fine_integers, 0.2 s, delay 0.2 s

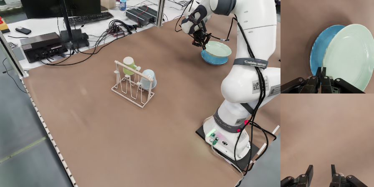R 417 -542 182, 9 -14 -99, -87 47 -15, 40. L 455 66 86, -40 -41 -82, -58 -58 57, 5. Camera -56 1150 762, 48 -47 -74, -63 -77 7
41669,-54167,18205,-15850,26892,-2651,3986,45526,6558,8562,23652,-9789,-3006,496

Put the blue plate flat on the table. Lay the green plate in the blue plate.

36139,-67595,17145,-14891,25765,-753,4033,45549,6537,8444,23635,-9792,-3012,0
